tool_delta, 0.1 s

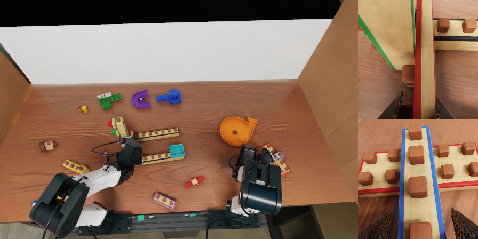R 381 929 391, 74 57 36, 43 2 -90, 58. L -218 912 437, -11 69 71, 99 -1 16, 27. Camera 964, 0 83 56, 100 0 0

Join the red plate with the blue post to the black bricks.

R498502501499500500499 L500500500500500500473
